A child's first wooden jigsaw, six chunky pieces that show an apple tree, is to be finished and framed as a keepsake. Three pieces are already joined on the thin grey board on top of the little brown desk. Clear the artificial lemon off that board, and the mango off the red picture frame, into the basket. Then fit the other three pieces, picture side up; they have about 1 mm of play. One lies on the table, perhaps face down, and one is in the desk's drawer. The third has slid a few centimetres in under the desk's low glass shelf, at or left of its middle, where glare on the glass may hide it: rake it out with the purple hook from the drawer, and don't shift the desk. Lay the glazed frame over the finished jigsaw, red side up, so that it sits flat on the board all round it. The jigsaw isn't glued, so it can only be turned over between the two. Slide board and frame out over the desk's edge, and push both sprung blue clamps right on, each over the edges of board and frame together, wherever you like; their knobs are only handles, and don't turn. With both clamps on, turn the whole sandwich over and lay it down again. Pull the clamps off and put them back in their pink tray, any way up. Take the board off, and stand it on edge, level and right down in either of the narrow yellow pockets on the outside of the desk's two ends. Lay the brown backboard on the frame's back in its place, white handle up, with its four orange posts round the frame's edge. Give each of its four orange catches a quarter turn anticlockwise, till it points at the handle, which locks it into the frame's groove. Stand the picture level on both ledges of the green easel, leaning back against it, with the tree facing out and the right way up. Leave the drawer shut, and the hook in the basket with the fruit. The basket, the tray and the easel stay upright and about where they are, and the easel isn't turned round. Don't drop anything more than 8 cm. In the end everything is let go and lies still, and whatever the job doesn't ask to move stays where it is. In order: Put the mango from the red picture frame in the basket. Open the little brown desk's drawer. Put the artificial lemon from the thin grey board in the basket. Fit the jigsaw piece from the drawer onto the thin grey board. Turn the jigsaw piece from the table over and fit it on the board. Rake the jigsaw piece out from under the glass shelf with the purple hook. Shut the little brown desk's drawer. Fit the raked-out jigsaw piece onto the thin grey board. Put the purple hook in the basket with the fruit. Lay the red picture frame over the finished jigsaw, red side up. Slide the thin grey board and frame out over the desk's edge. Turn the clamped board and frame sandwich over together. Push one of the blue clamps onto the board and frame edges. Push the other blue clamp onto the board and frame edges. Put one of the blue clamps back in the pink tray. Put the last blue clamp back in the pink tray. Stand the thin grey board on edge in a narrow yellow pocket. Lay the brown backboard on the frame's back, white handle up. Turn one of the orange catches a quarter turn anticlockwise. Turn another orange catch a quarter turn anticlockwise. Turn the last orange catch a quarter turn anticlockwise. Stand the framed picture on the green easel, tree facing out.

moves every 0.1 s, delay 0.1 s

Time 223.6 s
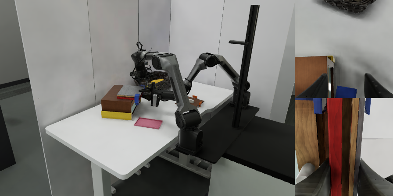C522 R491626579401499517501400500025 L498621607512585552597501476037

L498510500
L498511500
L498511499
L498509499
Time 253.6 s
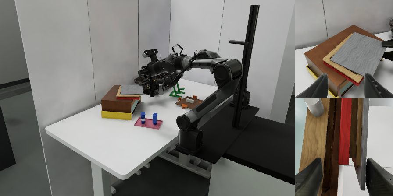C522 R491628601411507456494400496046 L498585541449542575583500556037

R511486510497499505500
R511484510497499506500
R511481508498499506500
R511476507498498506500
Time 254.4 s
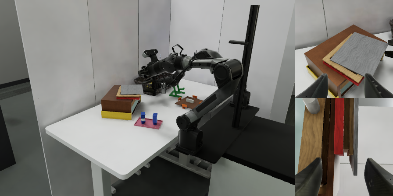C522 R495626603411503454497400499046 L498585541449542575583500556037

R503485504498500504500
R503485504498500504500
R503488504498500503500
R502492503
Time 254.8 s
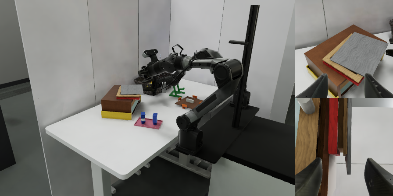C522 R496625604411502454499400499046 L498585541449542575583500556037

R501496501
hold
hold
hold
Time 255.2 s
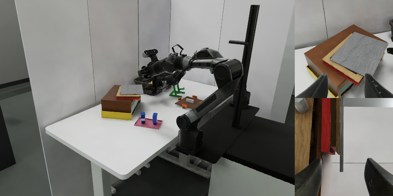C522 R496623604411499454500400500046 L498585541449542575583500556037

hold
R494503499500500499479
R490506497501500498479
R488508496501500497489
R490511498501501496500
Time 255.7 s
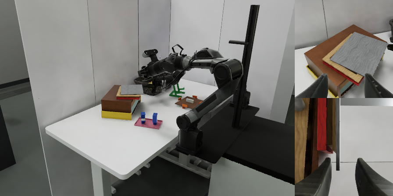C522 R495621605411499454501400501026 L498585541449542575583500556037

R491512496501500496500
R490511496502500497500
R489509497
R493506498501499500500
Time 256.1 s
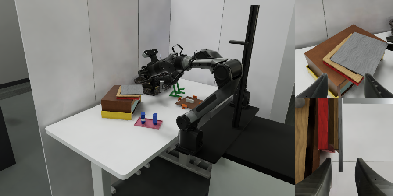C522 R492622605411500455499400501026 L498585541449542575583500556037

R498503498
R499504498
R500504498
R500504497
R500504497
R500504496
R500504496
R499503497
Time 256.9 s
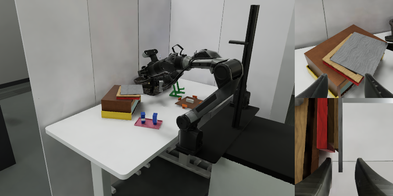C522 R491622605411500455499400501026 L498585541449542575583500556037

R499503499
R499502499
hold
hold
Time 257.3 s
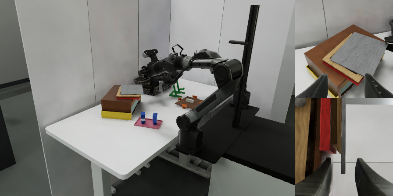C522 R491623604411501454499400500026 L498585541449542575583500556037

hold
R500500500500500501474
R500501500500500501474
R500500500500500501487
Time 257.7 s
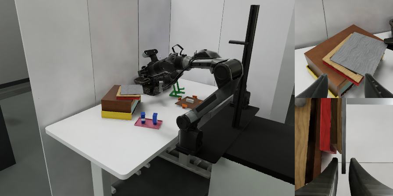C522 R491623604411501454499400500008 L498585541449542575583500556037

hold
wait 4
R500498502500505500497
R500496503500510500497
R501497504500516500497
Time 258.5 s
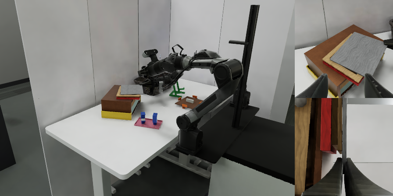C522 R491623604410500456500400501003 L498585541449542575583500556037

R500497506500519499497
R500499507500519499497
R500501507500518499497
R500500506500512499497
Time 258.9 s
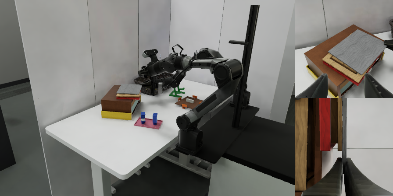C522 R491623605404499472501400500003 L498585541449542575583500556037

R501500505501507499497
R501500504501503498497
R501500503
R501500503
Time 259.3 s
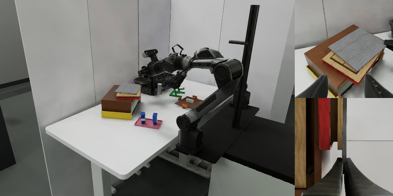C522 R491623605402499479501400500003 L498585541449542575583500556037

R501500502
R501500502
hold
hold
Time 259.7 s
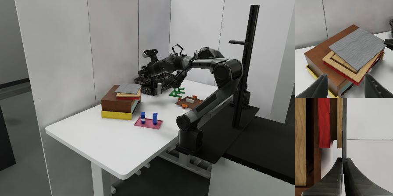C522 R491623606402500480500400500003 L498585541449542575583500556037

hold
hold
R500501500500500500519
R500501500500500500519
R500500500500500500514
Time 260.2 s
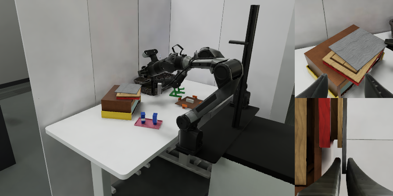C522 R491623606402501480499400499014 L498585541449542575583500556037

hold
hold
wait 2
R500499499499492501500
R501498498499485501500
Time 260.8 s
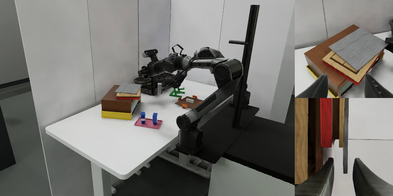C522 R491623606402501480499400499021 L498585541449542575583500556037

R501498497500479501500
R502500495500476501500
R502502495500482500500
R502503495499490499500
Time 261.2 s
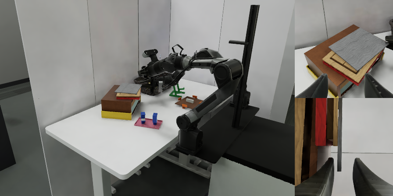C522 R491622606407500464501400499021 L498585541449542575583500556037

R501503496499495499500
R501503498
R500502498
R500502499
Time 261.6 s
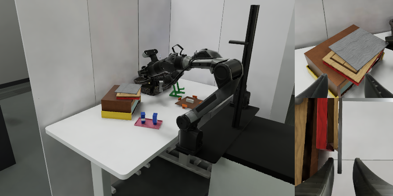C522 R492622605410500457500400500021 L498585541449542575583500556037

R500502500
hold
hold
hold
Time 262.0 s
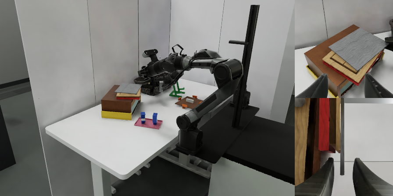C522 R492623605411500455500400501021 L498585541449542575583500556037

hold
hold
R500501498500500500478
R501502496500500501478
R501502496500500501491
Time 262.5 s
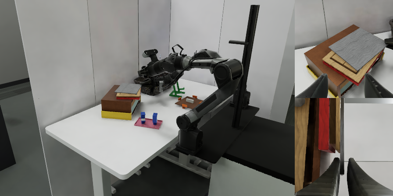C522 R492623605411500455500400501006 L498585541449542575583500556037

R501501496
R500500497
R500500498
R499485500499502498497
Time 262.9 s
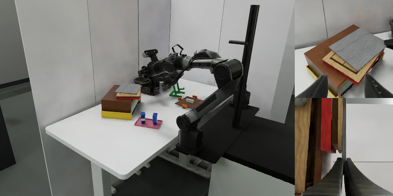C522 R492623604411499455501400500003 L498585541449542575583500556037

R498470502499503497497
R494464510495509493497
R490463516492514490497
R490470520489517488497
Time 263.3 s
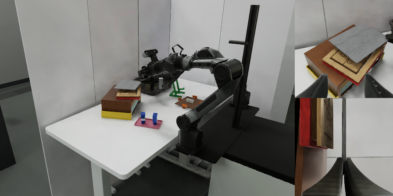C522 R491617606408502460496400503004 L498585541449542575583500556037

R492475522487518487497
R495477523486518488497
R498477523485518488497
R501477521485518489497
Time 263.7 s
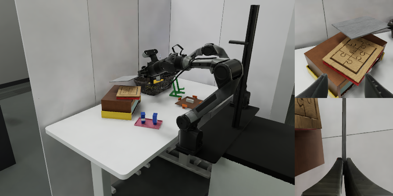C522 R488610613403511478485403517004 L498585541449542575583500556037

R503477520484518490497
R506478519484518491497
R508478518483518492497
R511479517483518492497
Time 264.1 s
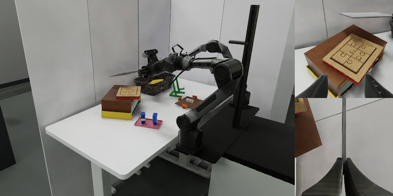C522 R489605620402520494479409536004 L498585541449542575583500556037

R512479515482518492497
R515480513482517493497
R517481512482517493497
R519482511482517494497
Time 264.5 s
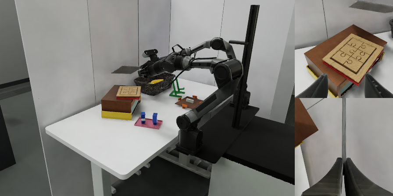C522 R493600625405529509480419555004 L498585541449542575583500556037

R520483509481517494497
R520484507481516494497
R519485506481516494497
R516488505481516495497
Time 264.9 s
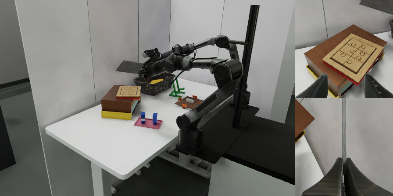C522 R499597628410539519486433573004 L498585541449542575583500556037

R512488505481516495497
R506489505481516495497
R503491505482515495497
R496497503481515494497
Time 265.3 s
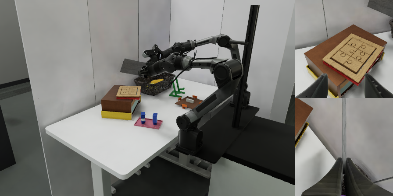C522 R502596630417550526497450587004 L498585541449542575583500556037

R490506502481515493497
R484515499480513492497
R481519497480512491497
R480521491479510491497
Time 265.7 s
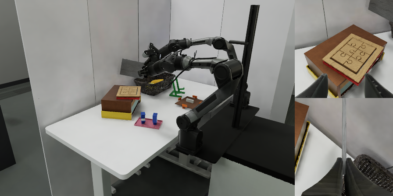C522 R499598631425560527507466594004 L498585541449542575583500556037

R481523485478508490497
R489515487485505493497
R492513485487503494497
R493510485489503495497
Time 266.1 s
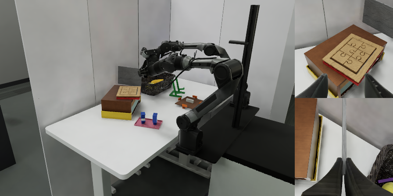C522 R492608628434573519515488598003 L498585541449542575583500556037

R493509484489502495497
R495508485490502495497
R497506486494501497497
R498502488497501499497
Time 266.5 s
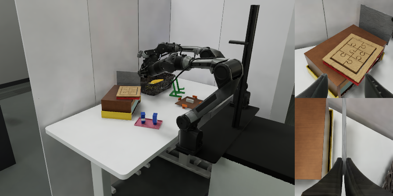C522 R490612624439578512517498598004 L498585541449542575583500556037

R498500489
R498499490
R498500492500500500497
R498501492
